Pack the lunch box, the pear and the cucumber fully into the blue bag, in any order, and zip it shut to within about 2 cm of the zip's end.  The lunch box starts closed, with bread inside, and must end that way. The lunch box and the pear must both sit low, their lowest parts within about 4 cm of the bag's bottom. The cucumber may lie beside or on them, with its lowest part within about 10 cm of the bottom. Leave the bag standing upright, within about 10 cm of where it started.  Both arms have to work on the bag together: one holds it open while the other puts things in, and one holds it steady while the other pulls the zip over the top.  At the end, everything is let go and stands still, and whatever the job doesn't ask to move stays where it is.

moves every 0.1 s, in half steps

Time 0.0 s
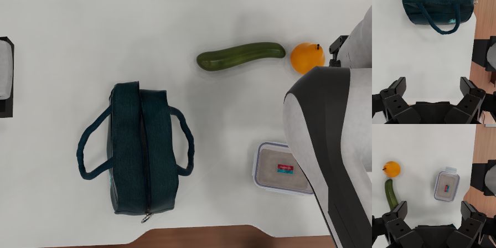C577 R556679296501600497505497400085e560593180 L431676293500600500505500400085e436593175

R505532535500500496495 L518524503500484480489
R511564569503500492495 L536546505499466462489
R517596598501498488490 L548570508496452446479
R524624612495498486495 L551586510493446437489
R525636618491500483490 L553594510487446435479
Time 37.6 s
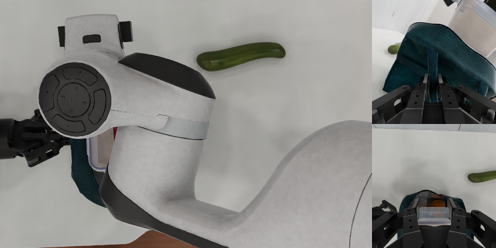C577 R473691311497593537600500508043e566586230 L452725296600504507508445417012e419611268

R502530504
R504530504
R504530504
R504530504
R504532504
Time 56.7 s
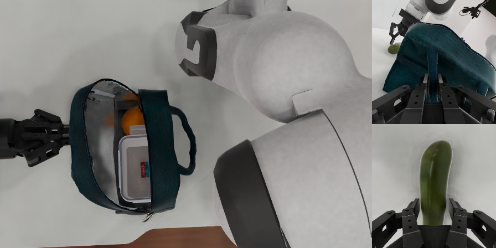C577 R531749343500600501471499596041e534604262 L452725296600504507508445417012e419611268

R498494496500502500460
R498494494500502500464
R500496494500500500464
R500496494500500500464
R501498492
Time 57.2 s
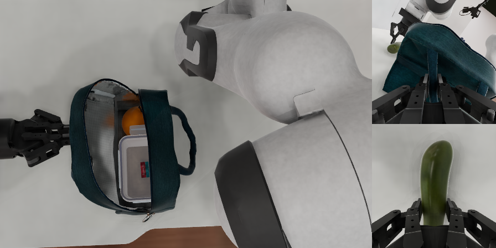C577 R530748343500600501472499596035e534604262 L452725296600504507508445417012e419611268

R501500492
R500500494
R500500496
R500472498
R498444500
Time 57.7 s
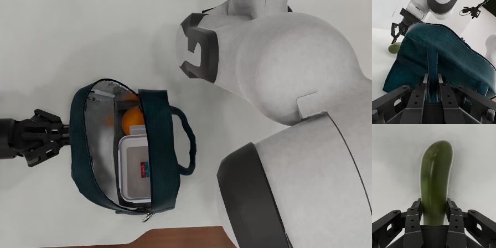C577 R531747343500600501472499596035e535602260 L452725296600504507508445417012e419611268

R494410494500494500490
R489388487498488502490e553442432
R478370472498476502490e569436415
R471360464498466502490
R465356455498460504490
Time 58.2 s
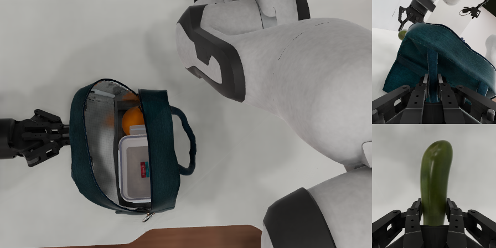C577 R527726341501600501459499591035e544593248 L452725296600504507508445417012e419611268

R461358453498456504490
R460360451498454504490
R457362453498450502490
R457364455498450502490
R457366457498448502490
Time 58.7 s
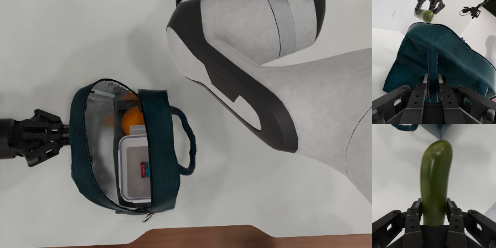C577 R520699332500600501435499576035e556586231 L452725296600504507508445417012e419611268

R449372452498446502490
R442376449498444500490
R434406447498448500490
R428432444498452500490
R428456444498456500490
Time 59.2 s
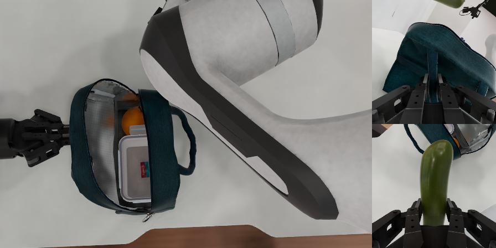C577 R508680321499600502415498553035e565585219 L452725296600504507508445417012e419611268

R428478442498458498490
R428492440498460498490
R429502436496460500490
R453504454496472502490
R455512454496472502490
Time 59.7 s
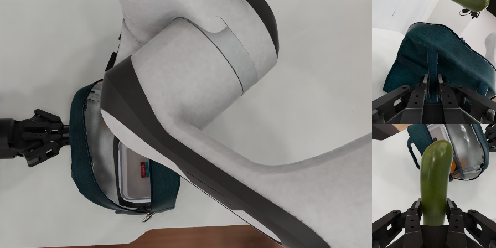C577 R495679311500600502406499534035e569586220 L452725296600504507508445417012e419611268

R455516452496470502490
R444520444496466502490
R455516456498472502490
R451522456498472502490
R449530458500470502490
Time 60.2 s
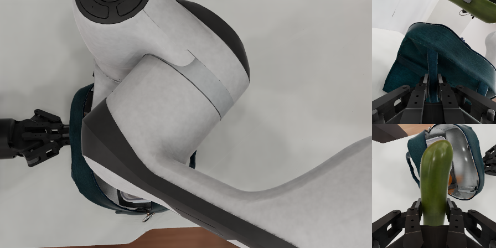C577 R486682301501600501402501519035e571586223 L452725296600504507508445417012e419611268

R445536456498468504490
R455530464498474504490
R460528469498476504490
R468522475498480504490
R471520480498482504490
